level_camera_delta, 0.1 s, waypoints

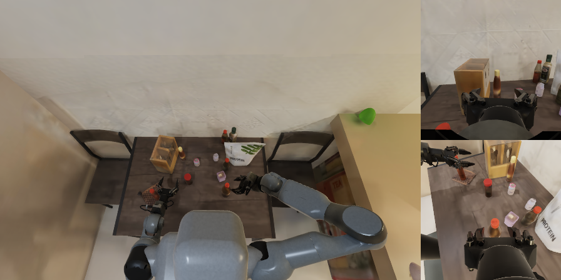R 107 1145 329, -50 84 21, 40 0 92, 62. L -269 1191 385, 13 29 95, 99 1 -14, 89. Camera 1394, -2 88 48, 100 2 0

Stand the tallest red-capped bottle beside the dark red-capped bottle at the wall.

R495510505501500500496
